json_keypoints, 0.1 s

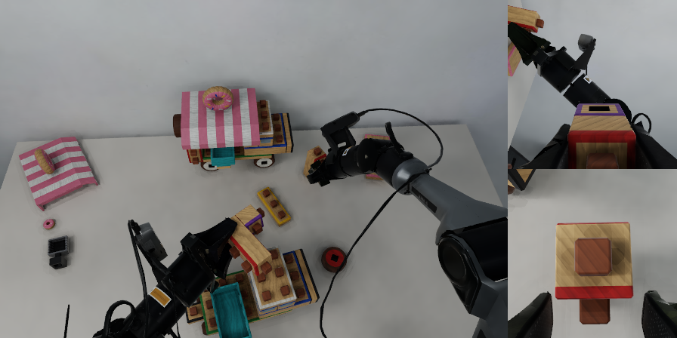R 476 -165 70, 45 24 -86, 46 -89 -1, 50. L 262 42 224, 75 -65 -5, 17 12 98, 31. Camera 14 15 800, 54 -3 -84, -5 -100 0
{"right": {"points": [421.7, -193.9, 172.9, 459.2, -133.7, 69.9, 492.0, -196.1, 69.5]}, "left": {"points": [171.0, 120.0, 230.7, 266.0, 44.5, 249.1, 257.2, 38.5, 199.1]}}

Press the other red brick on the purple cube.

{"right": {"points": [421.9, -193.9, 172.8, 459.4, -133.3, 69.8, 492.6, -196.6, 69.5]}, "left": {"points": [171.0, 120.0, 230.7, 263.3, 42.7, 234.0, 259.8, 40.3, 214.2]}}
